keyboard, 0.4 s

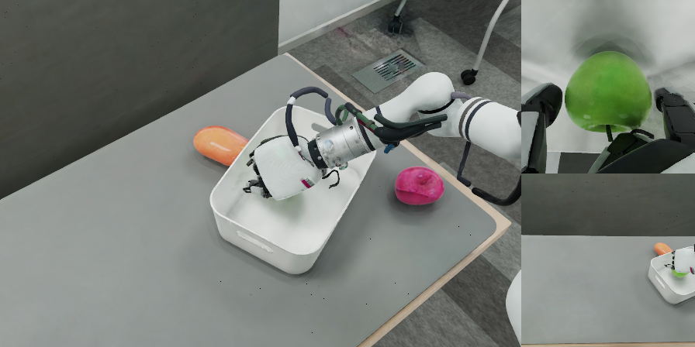R 39 720 554, -18 77 61, -95 3 -33, 88, tips 34 11 155, 32 127 164, 8 64 88, -10 70 89, -30 71 85. Camera 766, 0 79 61, 100 0 0

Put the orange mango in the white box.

> a1 r58 s2 k2 e5 j5 z6
